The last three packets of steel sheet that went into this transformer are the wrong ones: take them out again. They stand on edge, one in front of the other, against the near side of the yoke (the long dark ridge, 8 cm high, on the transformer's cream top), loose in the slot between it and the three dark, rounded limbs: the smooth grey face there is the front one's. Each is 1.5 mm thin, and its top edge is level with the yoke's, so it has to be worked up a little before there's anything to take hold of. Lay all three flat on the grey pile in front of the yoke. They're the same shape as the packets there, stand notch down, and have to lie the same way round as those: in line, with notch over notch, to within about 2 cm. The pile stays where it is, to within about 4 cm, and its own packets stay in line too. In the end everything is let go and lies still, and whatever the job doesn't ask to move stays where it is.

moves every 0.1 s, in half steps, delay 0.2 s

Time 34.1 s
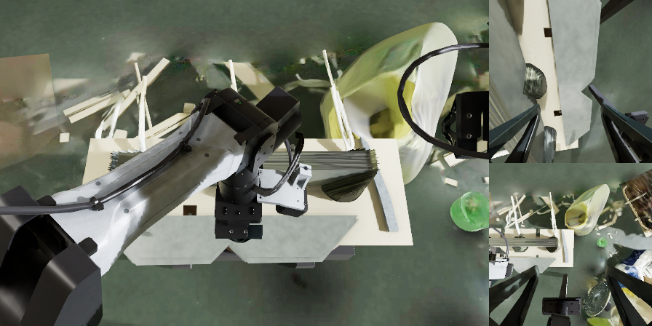C566 R571600313500588548600498504098 L499656303503600492499492400087

L490494518558492512500
L489494521557492510500
L488494523559492509500
L484494524560492511500
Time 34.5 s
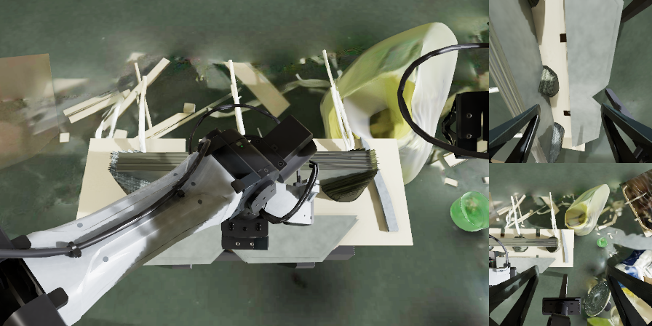C566 R571600313500588548600498504098 L501656305503598518499518402087

L484494524562490510500
L480488549546490510500
L475482571528490509500
L480480561520492507500
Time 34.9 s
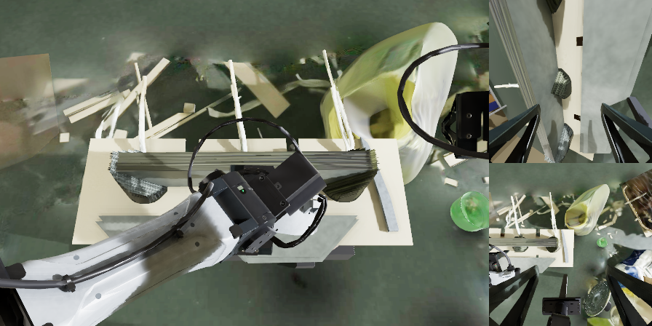C566 R571600313500588548600498504098 L502657308502591542499542409087

L488484570517496506500
L495488569515498505500
L495490566514498503500
L495494557512498504496
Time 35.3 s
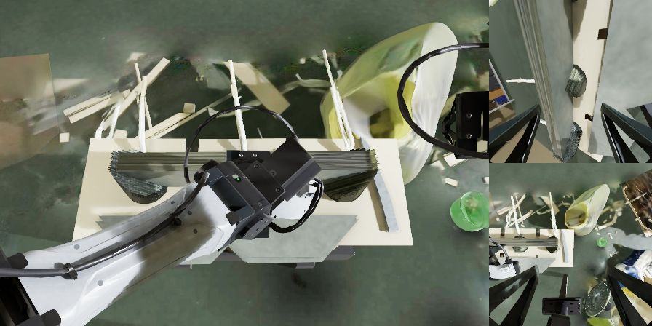C566 R571600313500588548600498504098 L501656316500588548500548412088

L497498549509500504500
L499500540509498504500
L498506532508498502489
L501510525508498502489
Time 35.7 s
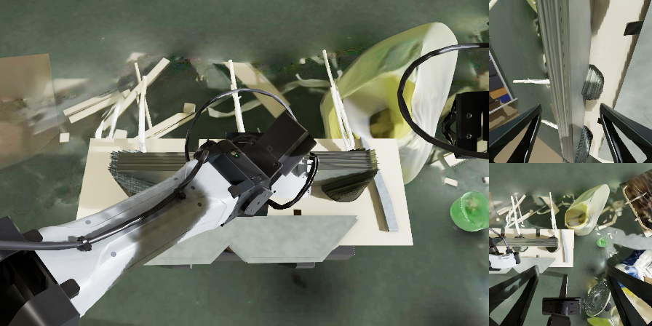C566 R571600313500588548600498504098 L500656324499587549500549413084

L499512522508498502495
L497510518508498502500
L496512516507498500489
L494516513505496501489
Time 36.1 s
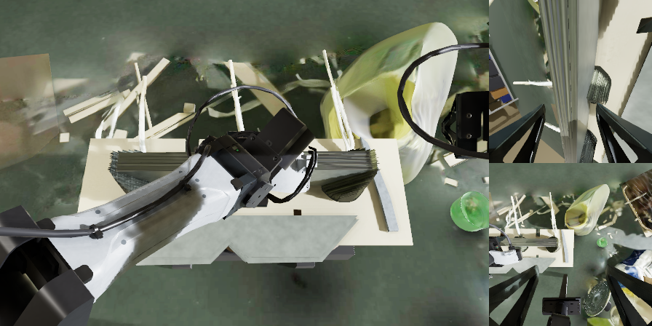C566 R571600313500588548600498504098 L500657326499586550499550414074

L492524510505496504495
L491522505503496505500
L489518504503496505500
L488514503503496505500
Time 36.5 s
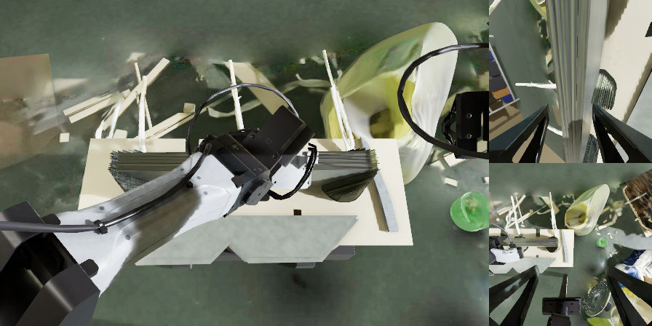C566 R571600313500588548600498504098 L501658328500586552500552414063

L488512503503496505500
L489512502503498505500
L489512502503498505500
L489512502
L488510500
L491504501
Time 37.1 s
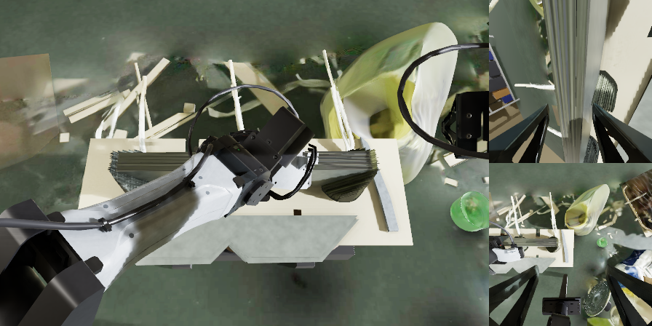C566 R571600313500588548600498504098 L501659328500586552500552414063

L494500501
L494500501
hold
hold
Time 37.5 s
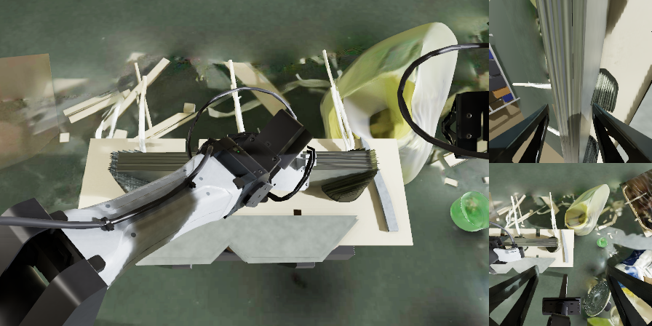C566 R571600313500588548600498504098 L500660328499585552500552415063

hold
L499504494500500500487
L499508487500500500487
L501506490500500500460
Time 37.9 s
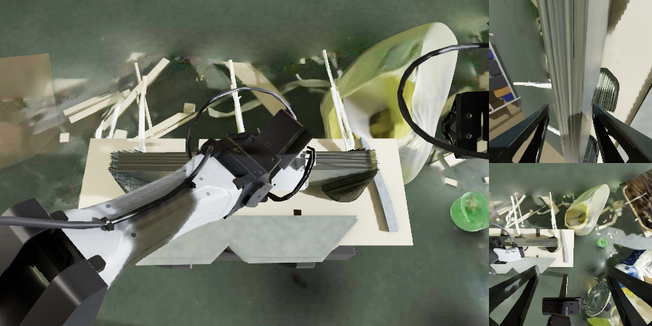C566 R571600313500588548600498504098 L500660328498585552500552415059

L502500492501500497460
L503500493502500499460
L503500493502500499460
L503500493500500500460
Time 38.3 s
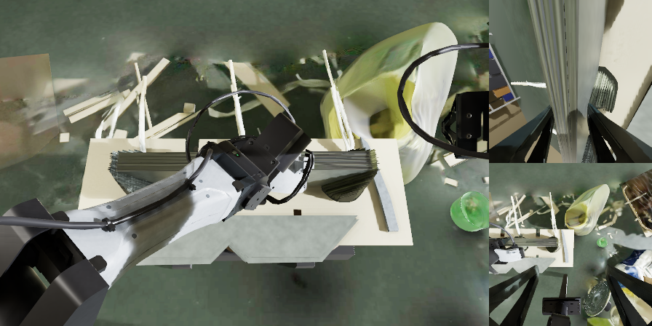C566 R571600313500588548600498504098 L499661328498585552499552415049

L503496493486500499490
L503494493471500499490
L507488496460500496490
L508488498456502496460
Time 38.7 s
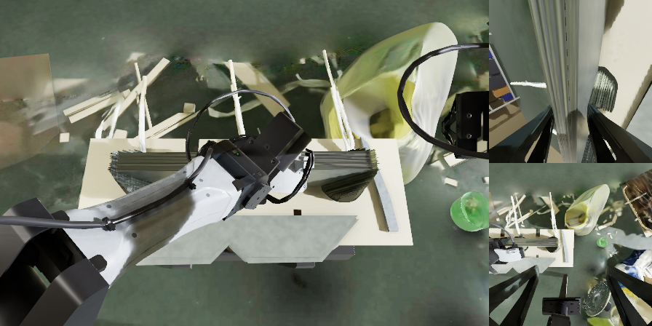C566 R571600313500588548600498504098 L499661328498587550500550413047

L508490498456502496460
L508490498455502495460
L509490499454504493460
L509490499454504493461
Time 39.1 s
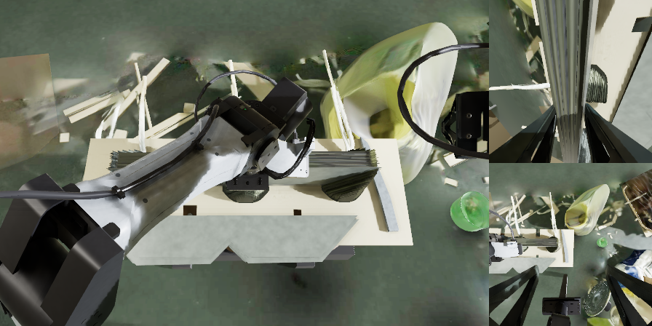C566 R571600313500588548600498504098 L499660328496596528502528404041

L509492499454502493462
L510492501454502490463
L508492502454502490464
L508492502453502488490
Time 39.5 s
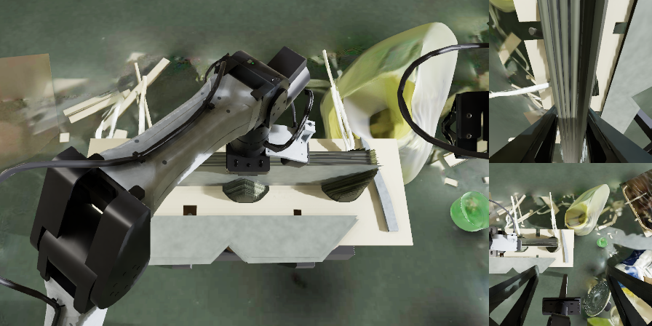C566 R571600313500588548600498504098 L499658327495600504502504400037

L509494504467502487490
L509496504483500487490
L509498504491500489490
L508498502493500488490
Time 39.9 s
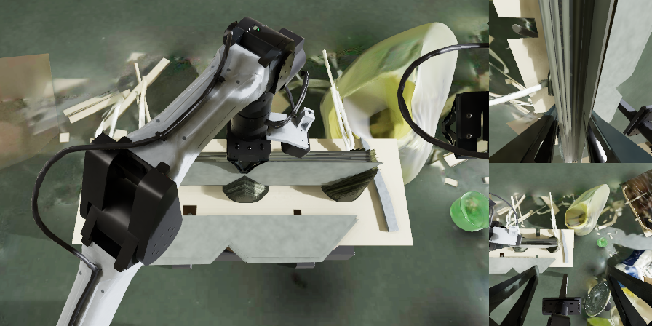C566 R571600313500588548600498504098 L499658327494598484502484401038

L508498502493500488517
L508498502494500490517
L508498502494500490515
L511496498499500494500
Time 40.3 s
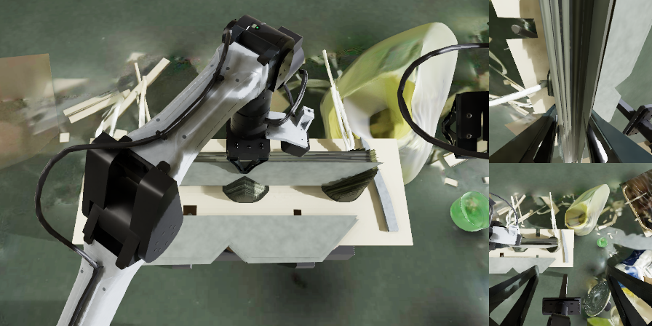C566 R571600313500588548600498504098 L499658328496598482502482402046

L513492495
L510492497
L506472499514500501500
L504450502528500500500
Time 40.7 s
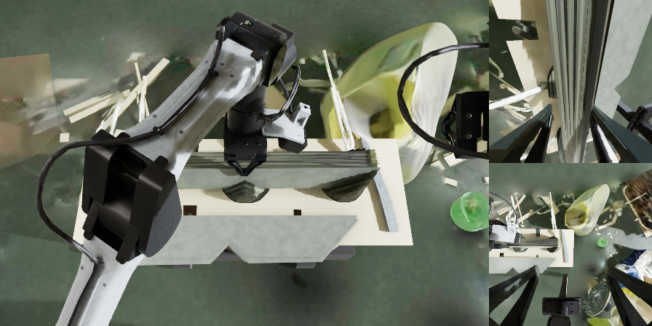C566 R571600313500588548600498504098 L499658328499598479502479402053

L498444497534500503500
L496440493540500504500
L492454486529498506500
L488474479516496507500
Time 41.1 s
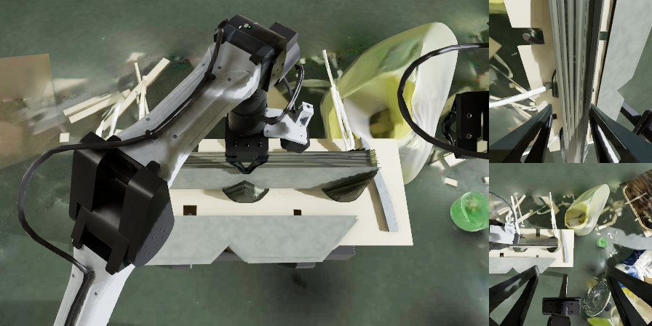C566 R571600313500588548600498504098 L500655329501599489500489401053

L486488485509496507500
L489492486507496508473
L493488485508496505473
L495486484509498504487
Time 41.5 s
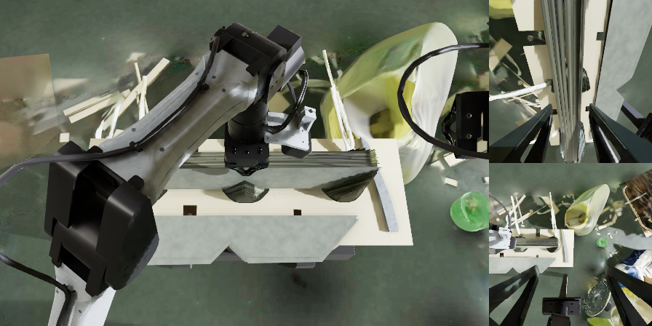C566 R571600313500588548600498504098 L500654326500600494500494400046

L496486481511498503500
L495484487511498503500
L494480490509498504500
L494480494509498504500
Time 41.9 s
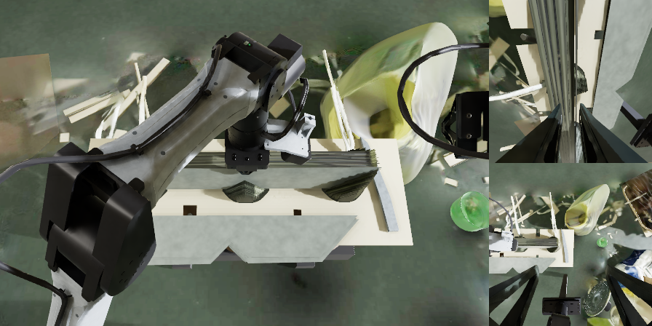C566 R571600313500588548600498504098 L500655324500600495500495400027

L493480497509498504500
L493480497508498502500
L495480496508498502500
L496482498508498502500
L497490499
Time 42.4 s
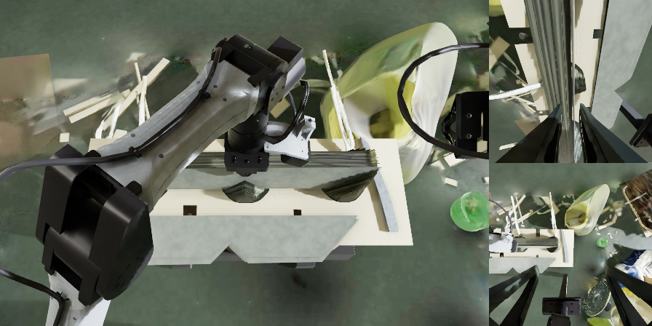C566 R571600313500588548600498504098 L500655324499600496501496400027

hold
hold
hold
hold
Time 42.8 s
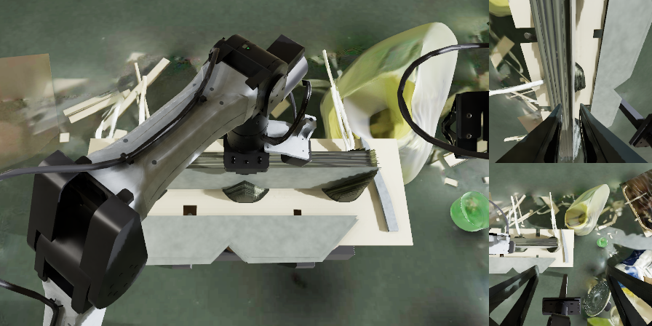C566 R571600313500588548600498504098 L499652324498600499501499400027

hold
L501518497
L501534497
L499532494498500501492
L499518494498500501492
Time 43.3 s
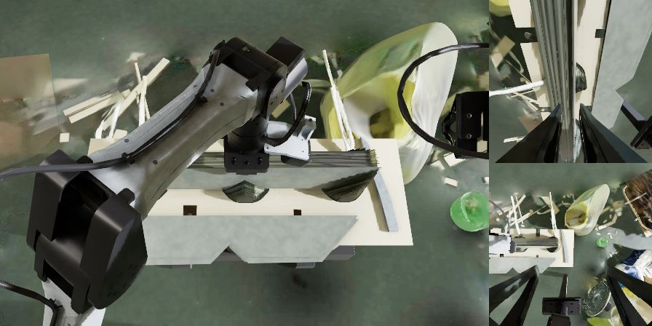C566 R571600313500588548600498504098 L499654324499600500502500400027

L499512494496500500490
L498512492496500500493
L499512491494500501485
L499512491494500501487
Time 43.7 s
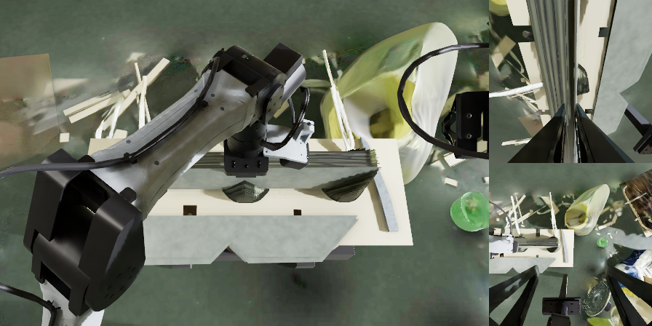C566 R571600313500588548600498504098 L499656324499600501502501400014

L500512500
L499512503
L499512503
L498492501
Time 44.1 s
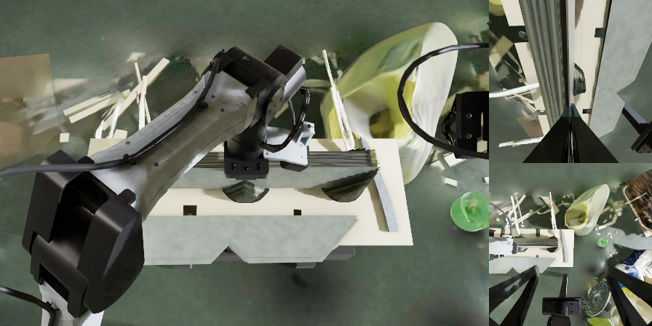C566 R571600313500588548600498504098 L499656323499600500502500400002

L499472498
L501456495491500501499
L504442491485500498500
L502448476475500494500
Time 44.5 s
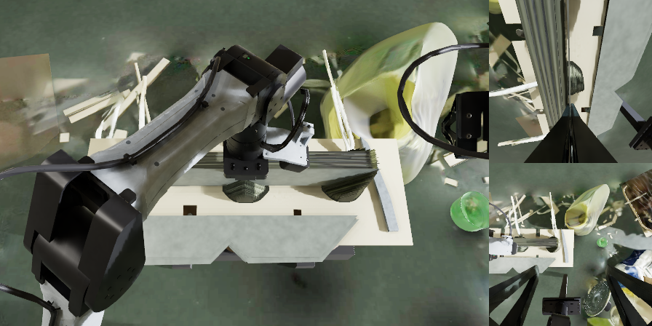C566 R571600313500588548600498504098 L498655322497600497502497400001

L499462456468500489500
L491486435461498489500
L487498431460498487500
L489502443468498489500
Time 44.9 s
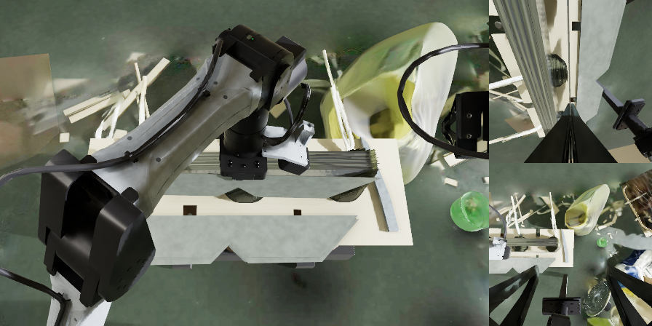C566 R571600313500588548600498504098 L497649315494598483502483402001

L488498444470498490500
L492494449474498488500
L491492450476496487500
L496482465483496487500
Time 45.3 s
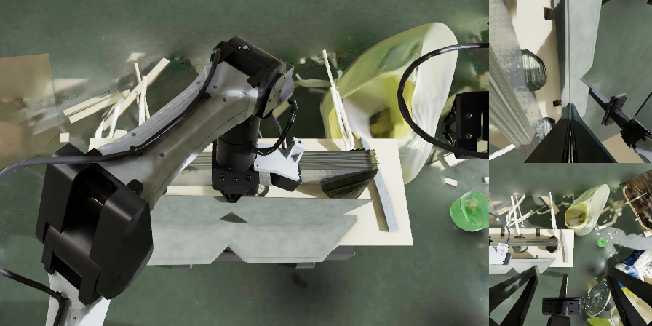C566 R571600313500588548600498504098 L494654307494594466503466406001

L498482473487498487500
L498484478488498488500
L498486478487498489500
L498488480487498489500
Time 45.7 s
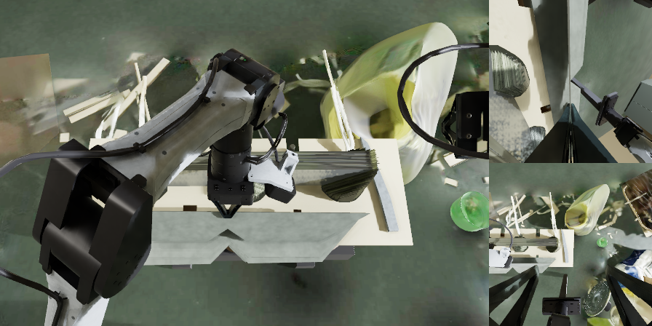C566 R571600313500588548600498504098 L493656302495590456504456410001

L500492484488498491500
L501496486488498491500
L502500487489498493500
L503500489489496493500
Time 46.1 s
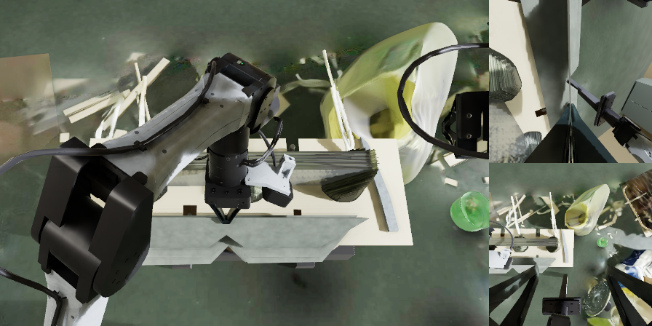C566 R571600313500588548600498504098 L492657300497588453503453412001

L502498492490496492500
L503498493491496493500
L503498493491498493500
L503496493492498495500
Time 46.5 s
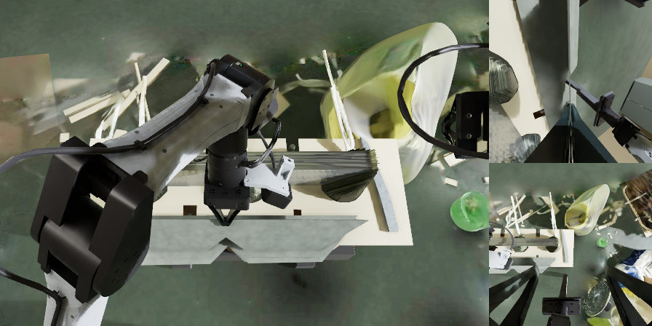C566 R571600313500588548600498504098 L492658299497587451503451413001

L503496493492498495500
L503496493492496495500
L501496495493498497500
L502496496
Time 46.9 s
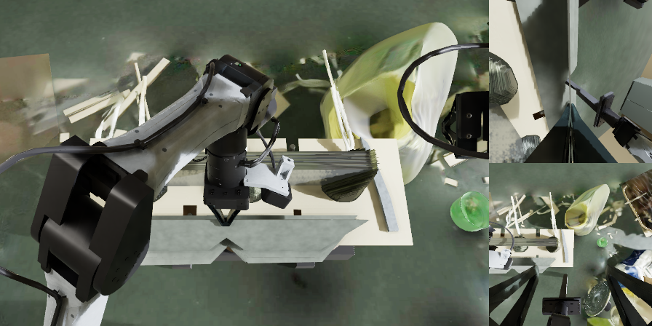C566 R571600313500588548600498504098 L492658299498587450502450413001

hold
hold
L502496503
L502496503
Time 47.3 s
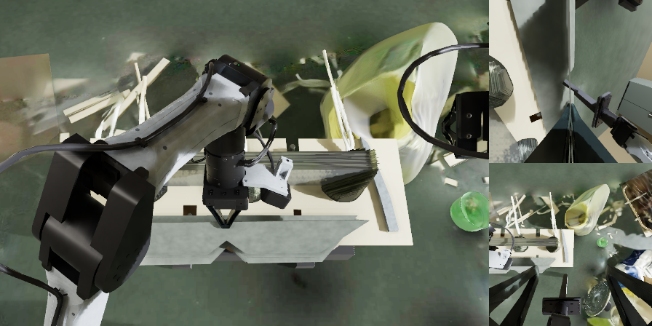C566 R571600313500588548600498504098 L492658298500585447503447415001

L502496503
L502498503
hold
hold
hold
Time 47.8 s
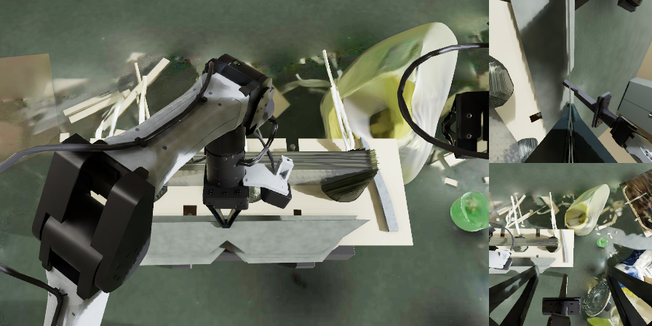C566 R571600313500588548600498504098 L492657298500585448502448415001

L500500504
L500502507
L499504505502500499514
L498506501500500500511
L497508499500500500525
L497510499500500500517
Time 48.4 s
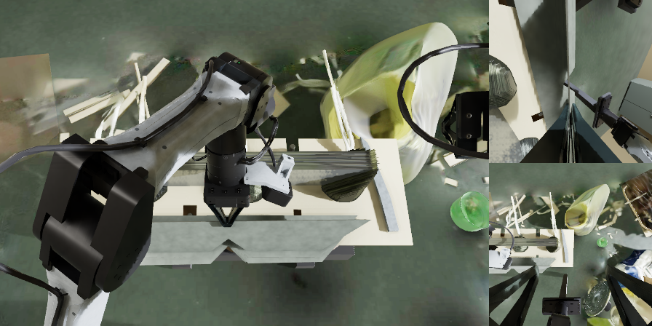C566 R571600313500588548600498504098 L492657299500586448502448414009

L496512498500500500527
L496516498498500501519
L496518493498500501528
L493520492499500503520
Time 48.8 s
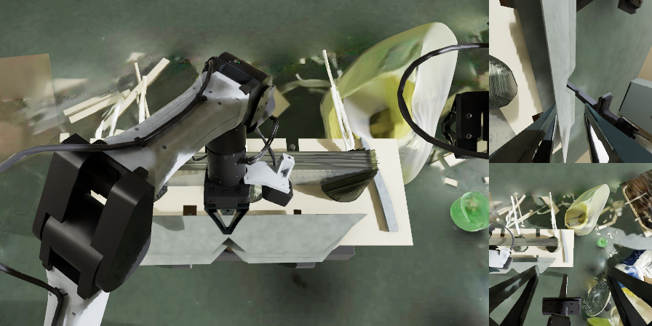C566 R571600313500588548600498504098 L493657299501586448502448414044

L492524491499500503529
L492522491499500503521
L492504498499500503509
L492486507
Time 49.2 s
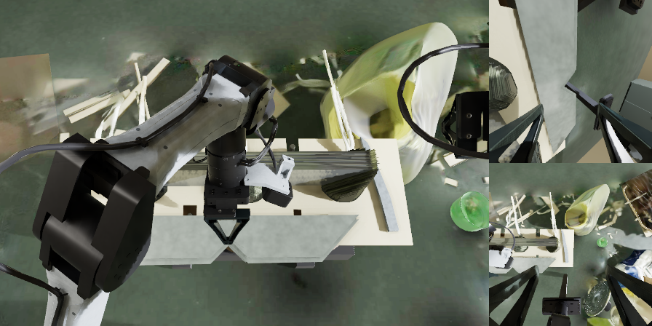C566 R571600313500588548600498504098 L493659299501586448502448414083

L495462510514500503500
L498450515527502502500
L495438510537502503500
L494422513547502504500
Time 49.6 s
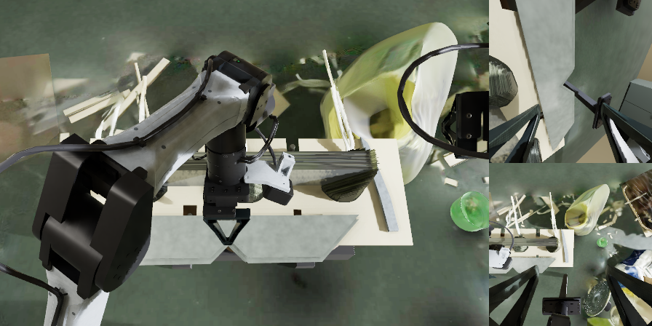C566 R571600313500588548600498504098 L493656299501586449502449414088

L496418512551502504500
L497424511551502507500
L494452513537500508500
L494474513525498506500
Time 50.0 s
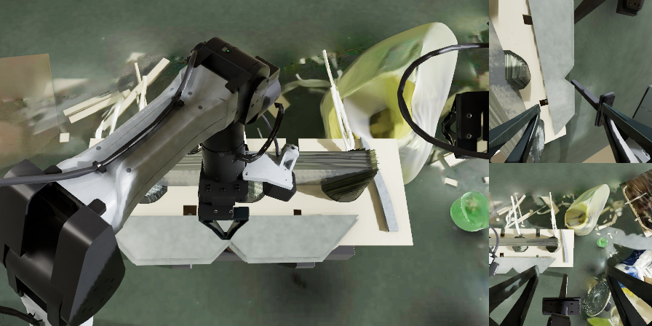C566 R571600313500588548600498504098 L493645300502594465501465406088

L493492511516498507500
L495496510513498506500
L496494509512500504500
L498494508511500503500
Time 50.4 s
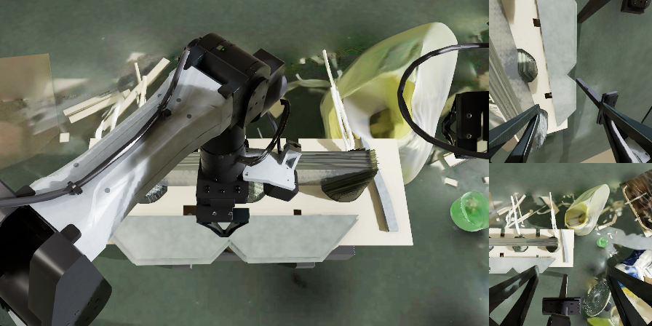C566 R571600313500588548600498504098 L492641300500596473501473404088

L498494504508500502500
L498494501507500500500
L497496499
L498500497
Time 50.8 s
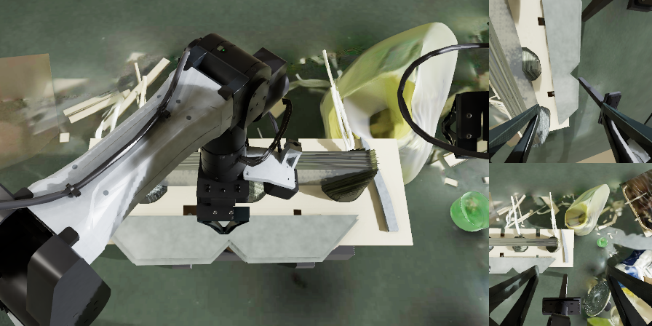C566 R571600313500588548600498504098 L492640302499597477502477403088

L497506495
L498508497
L498506497
L499504498
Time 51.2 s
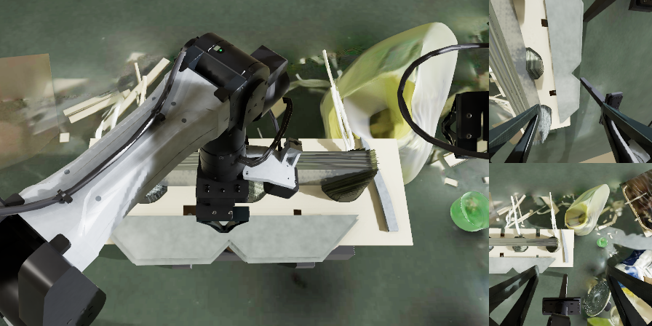C566 R571600313500588548600498504098 L492639302500598479502479402088

hold
hold
hold
hold
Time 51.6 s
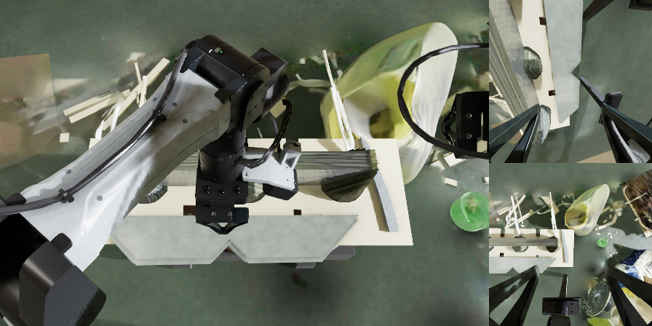C566 R571600313500588548600498504098 L492640302499598478502478402088

hold
hold
hold
hold
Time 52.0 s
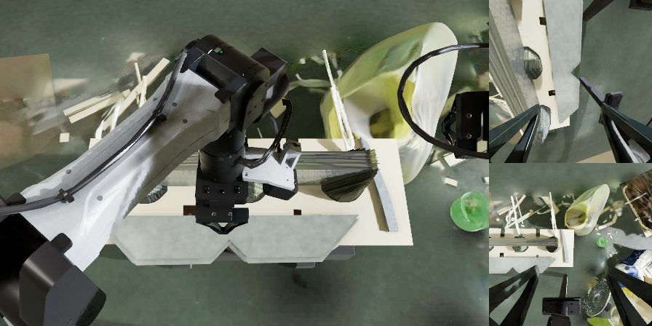C566 R571600313500588548600498504098 L492640302499598478502478402088

hold
hold
hold
hold
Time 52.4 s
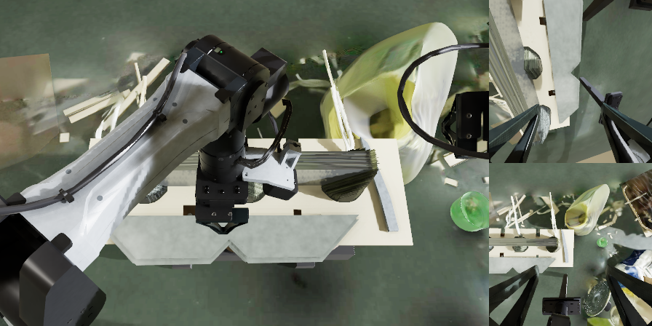C566 R571600313500588548600498504098 L492640302499598478502478402088

hold
hold
hold
hold
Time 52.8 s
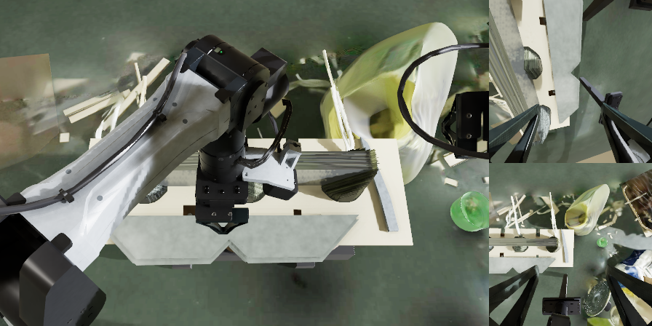C566 R571600313500588548600498504098 L492640302499598478502478402088

done
